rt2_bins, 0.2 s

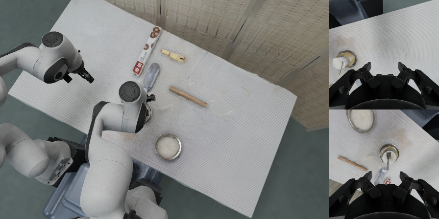R 409 -38 225, 17 9 -98, -51 86 0, 85. L 400 257 212, 0 0 -100, 22 98 0, 85. Camera 199 -273 1271, 21 11 -97, 46 -89 0

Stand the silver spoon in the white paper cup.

1 128 128 128 128 128 128 0 128 128 128 128 128 128 0
